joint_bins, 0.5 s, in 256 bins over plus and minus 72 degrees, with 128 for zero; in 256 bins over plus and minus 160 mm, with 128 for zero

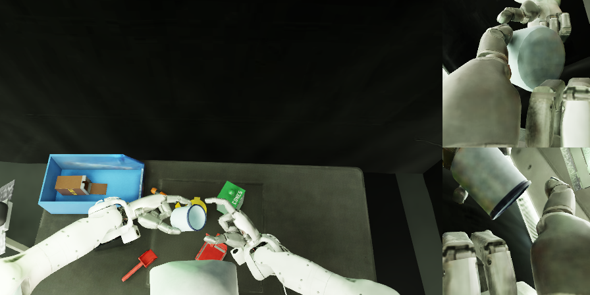R joints 61 -52 -4 103 -40 -34 39, 382 -6 266, -3 98 17, -100 -2 -1, 93, tips -68 -41 197, -70 -151 196, -28 -80 96, -7 -84 89, 10 -90 78. L joints 81 -58 -12 96 -42 10 27, 388 69 247, -43 -87 -22, 89 -37 -27, 67, tips -52 56 198, -52 138 198, -26 77 97, -6 78 93, 13 85 83. Camera 68 -38 1311, 47 0 -88, 1 -100 1

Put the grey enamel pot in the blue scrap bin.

149 93 137 131 104 169 102 255 128 128 128 128 127 128 128 128 128 128 128 128 128 128 128 146 125 131 124 96 147 103 142 128 128 128 128 128 128 128 128 128 128 128 128 128 128 128
